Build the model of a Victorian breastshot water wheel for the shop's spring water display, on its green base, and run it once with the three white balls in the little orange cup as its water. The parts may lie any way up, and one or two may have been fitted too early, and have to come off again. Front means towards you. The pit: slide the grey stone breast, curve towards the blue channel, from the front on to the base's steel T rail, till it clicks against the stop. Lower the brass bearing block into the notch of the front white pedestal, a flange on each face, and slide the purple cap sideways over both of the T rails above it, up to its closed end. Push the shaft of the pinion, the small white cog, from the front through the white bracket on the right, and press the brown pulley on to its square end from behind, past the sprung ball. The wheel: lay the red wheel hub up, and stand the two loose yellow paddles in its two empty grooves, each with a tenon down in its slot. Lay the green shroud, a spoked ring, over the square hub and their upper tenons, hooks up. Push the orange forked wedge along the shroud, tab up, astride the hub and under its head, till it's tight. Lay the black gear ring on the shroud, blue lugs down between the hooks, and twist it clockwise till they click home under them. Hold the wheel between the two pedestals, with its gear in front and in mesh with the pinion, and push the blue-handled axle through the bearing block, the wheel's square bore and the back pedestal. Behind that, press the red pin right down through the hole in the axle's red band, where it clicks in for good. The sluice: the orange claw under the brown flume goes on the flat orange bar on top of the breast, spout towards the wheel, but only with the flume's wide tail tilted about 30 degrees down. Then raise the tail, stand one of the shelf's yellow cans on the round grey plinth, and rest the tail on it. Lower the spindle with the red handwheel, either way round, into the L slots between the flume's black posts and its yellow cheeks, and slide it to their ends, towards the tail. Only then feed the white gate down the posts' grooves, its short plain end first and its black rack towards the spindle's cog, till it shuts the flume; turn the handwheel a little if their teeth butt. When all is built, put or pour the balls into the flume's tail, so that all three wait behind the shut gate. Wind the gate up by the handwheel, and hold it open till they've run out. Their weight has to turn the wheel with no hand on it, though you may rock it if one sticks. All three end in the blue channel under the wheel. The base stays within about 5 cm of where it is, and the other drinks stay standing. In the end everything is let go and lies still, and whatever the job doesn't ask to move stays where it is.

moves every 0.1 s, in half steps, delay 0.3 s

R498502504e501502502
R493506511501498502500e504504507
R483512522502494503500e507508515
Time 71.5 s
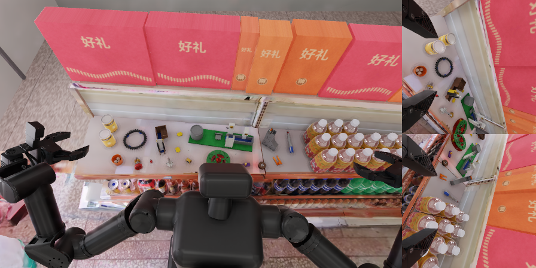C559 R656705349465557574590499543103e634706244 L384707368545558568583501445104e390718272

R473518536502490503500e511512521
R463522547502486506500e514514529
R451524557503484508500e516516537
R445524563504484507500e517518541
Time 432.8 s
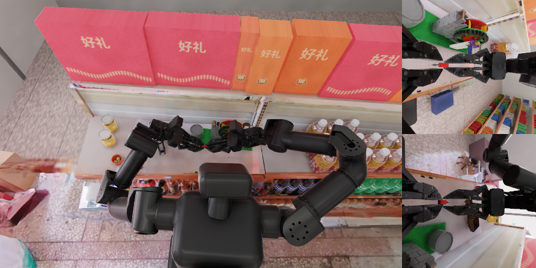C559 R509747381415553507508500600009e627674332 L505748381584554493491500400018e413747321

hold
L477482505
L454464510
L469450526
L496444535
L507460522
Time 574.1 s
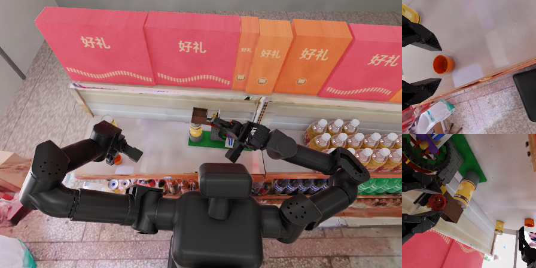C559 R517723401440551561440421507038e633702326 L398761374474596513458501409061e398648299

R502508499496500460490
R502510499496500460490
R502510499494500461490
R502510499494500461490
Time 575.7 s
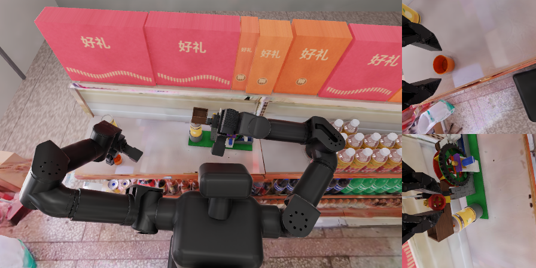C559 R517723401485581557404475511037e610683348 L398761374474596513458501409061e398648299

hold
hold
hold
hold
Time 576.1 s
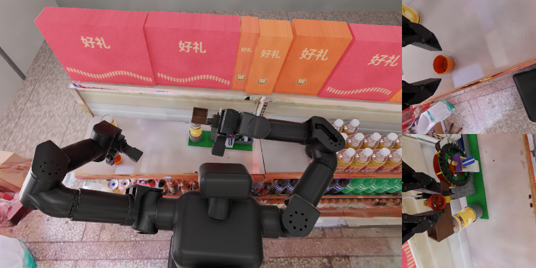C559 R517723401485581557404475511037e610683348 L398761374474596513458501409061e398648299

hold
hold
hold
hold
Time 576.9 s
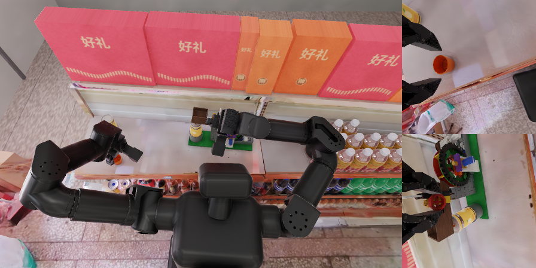C559 R517723401485581557404475511037e610683348 L398761374474596513458501409061e398648299

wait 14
R500500500500500500515
R500500500500500500515
R500500500500500500512
R498496501500500500505
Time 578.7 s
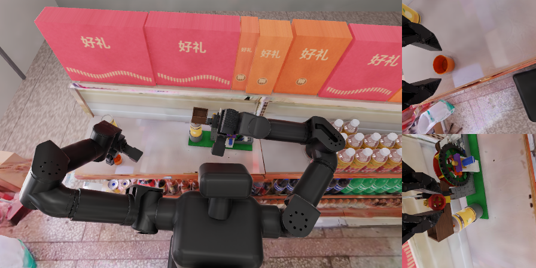C559 R517723401485581557404475511038e610683348 L398761374474596513458501409061e398648299

hold
hold
R497496499
R497496499
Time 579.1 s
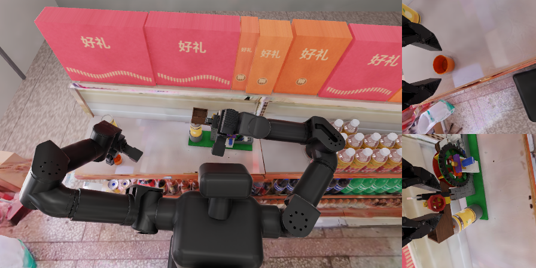C559 R518724401486581557404476511050e610683348 L398761374474596513458501409061e398648299

R502476485
R507456470
R507444467
R507444467e513454480
R504464481e509464485
R503484498
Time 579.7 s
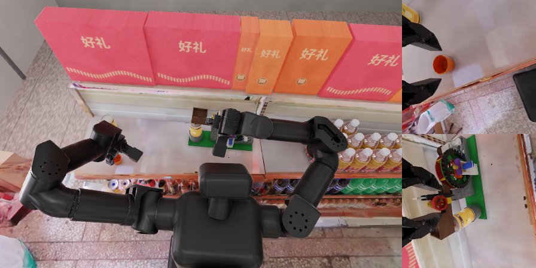C559 R519719397486582556404476511051e611681348 L398761374474596513458501409061e398648299

hold
hold
hold
hold
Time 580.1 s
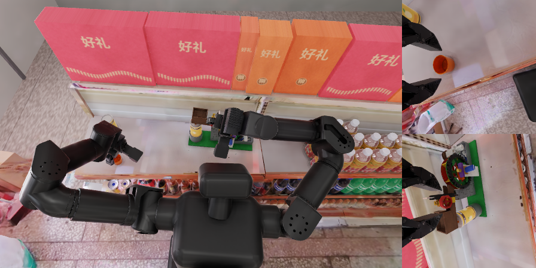C559 R519713393486581557404475511051e612676346 L398761374474596513458501409061e398648299

hold
hold
hold
hold
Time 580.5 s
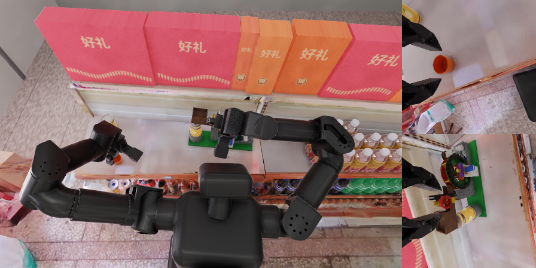C559 R519713393486581557404475511051e612676346 L398761374474596513458501409061e398648299

hold
hold
hold
hold
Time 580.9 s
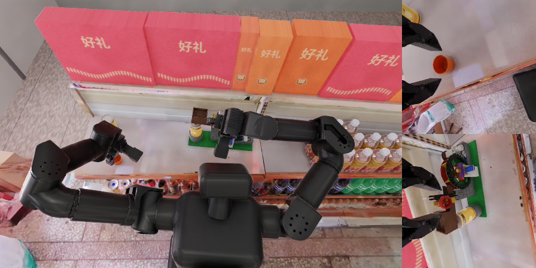C559 R519713393486581557404475511051e612676346 L398761374474596513458501409061e398648299

done
